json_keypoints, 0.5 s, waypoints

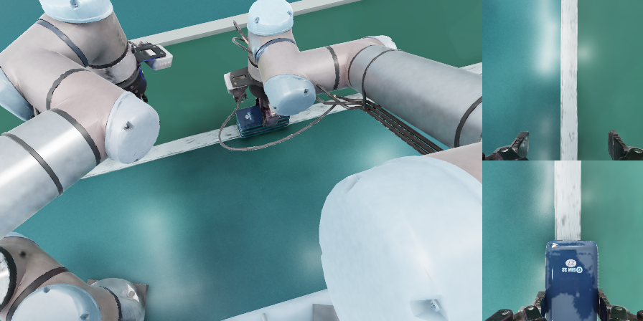R 503 0 62, 0 0 -100, 94 35 0, 58. L 397 250 180, 0 0 -100, 94 34 0, 87. Camera 77 -2 765, 38 6 -92, 9 -100 -3
{"right": {"points": [503.4, 0.1, 181.5, 466.3, -13.3, 61.7, 539.7, 13.7, 61.4]}, "left": {"points": [397.2, 249.9, 300.4, 447.1, 268.7, 180.3, 346.1, 231.8, 180.6]}}

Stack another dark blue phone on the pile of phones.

{"right": {"points": [502.3, 0.7, 178.1, 455.9, -16.7, 58.5, 547.6, 16.7, 57.8]}, "left": {"points": [397.0, 250.4, 300.2, 447.1, 269.2, 180.3, 346.6, 232.6, 180.2]}}
